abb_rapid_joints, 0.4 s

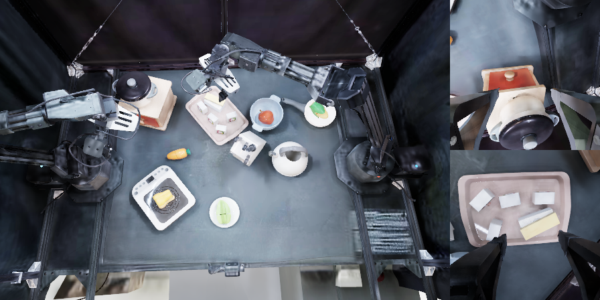R joints -29 36 -37 11 81 -67, 229 42 138, -9 23 -97, 80 60 7, 59. L joints 14 -35 39 17 90 120, 110 328 198, 27 14 -95, 27 94 22, 61. Camera -275 18 974, 34 -1 -94, -3 -100 0
T_ROB_R: MoveAbsJ [-29.1,35.7,-36.9,11.4,81.0,-66.6], vmax, fine, tool0;
T_ROB_R: g_MoveTo 59.4;
T_ROB_L: MoveAbsJ [13.7,-34.6,38.6,17.5,89.9,119.7], vmax, fine, tool0;
T_ROB_L: g_MoveTo 61.4;

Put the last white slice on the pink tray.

Stop;
